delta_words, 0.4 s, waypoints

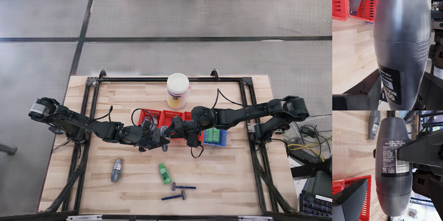R 5 844 267, -89 41 -18, -42 -91 0, 64. L -15 859 231, 90 43 -2, 43 -90 -1, 35. Camera 1050, -1 91 41, 100 1 0

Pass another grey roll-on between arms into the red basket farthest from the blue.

R right 78 up 34 away 16 tipaway 0 open 1 L close 11
